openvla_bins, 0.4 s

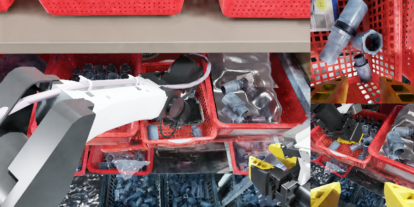R 214 103 427, -40 -38 83, 89 -38 26, 47. L 95 41 617, 41 26 88, 91 -22 -36, 34. Camera 617, 0 -58 -81

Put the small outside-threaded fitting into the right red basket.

128 128 128 128 128 128 127 132 135 135 75 121 117 91
